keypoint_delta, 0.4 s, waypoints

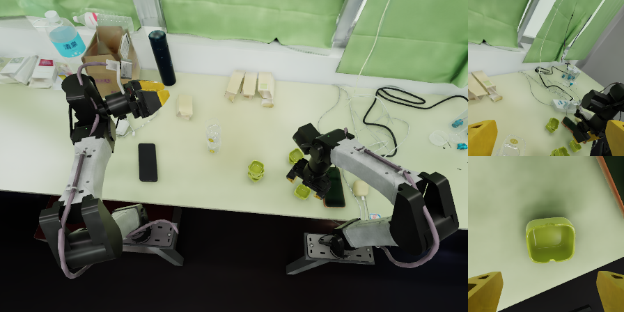R 245 785 315, -2 100 -7, 80 -2 -60, 70. L -176 518 471, 90 0 43, 37 -52 -77, 79. Camera 852, 2 88 48, 100 -2 0

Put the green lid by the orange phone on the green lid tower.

R499498496511501508504501513 L500500500498502503502497497
